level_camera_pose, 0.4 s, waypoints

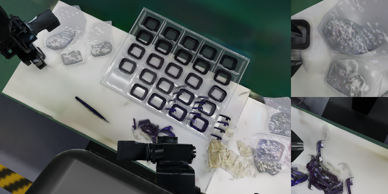R 56 817 -9, 0 100 0, 4 0 100, 2. L -354 840 288, 0 100 0, 64 0 -77, 41. Camera 859, 0 98 19, 100 0 0
R514704248500600500504500600002 L412710322500600500564500423041

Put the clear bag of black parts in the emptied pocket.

R512706248500600499499501600001
